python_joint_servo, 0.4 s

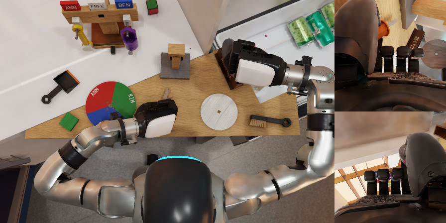R joints -61 -82 42 23 -97 -27 -77, 382 -165 167, 56 28 -78, -33 94 10, 4, tips -61 91 179, -67 112 183, -56 85 122, -74 95 116, -93 101 109. L joints -15 74 -18 -39 92 -38 16, 253 44 15, 56 -21 -80, 34 94 0, 23, tips -24 -74 195, -26 -118 199, -29 -83 134, -49 -87 131, -70 -93 128. Camera 81 27 878, 18 0 -98, -1 -100 0
right.servo_j([-1.070, -1.439, 0.740, 0.398, -1.692, -0.472, -1.346])
right.gripper.move(0.004)
right.move_thumb(-0.061, 0.091, 0.179)
right.move_index(-0.067, 0.112, 0.183)
right.move_middle(-0.056, 0.085, 0.122)
right.move_ring(-0.074, 0.095, 0.116)
right.move_little(-0.093, 0.101, 0.109)
left.servo_j([-0.267, 1.289, -0.306, -0.683, 1.605, -0.666, 0.280])
left.gripper.move(0.023)
left.move_thumb(-0.024, -0.074, 0.195)
left.move_index(-0.026, -0.118, 0.199)
left.move_middle(-0.029, -0.083, 0.134)
left.move_ring(-0.049, -0.087, 0.131)
left.move_little(-0.070, -0.093, 0.128)

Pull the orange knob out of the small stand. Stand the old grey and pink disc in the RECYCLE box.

right.servo_j([-0.990, -1.436, 0.738, 0.437, -1.755, -0.253, -1.423])
right.gripper.move(0.000)
left.gripper.move(0.007)
left.move_thumb(-0.024, -0.073, 0.195)
left.move_index(-0.026, -0.118, 0.200)
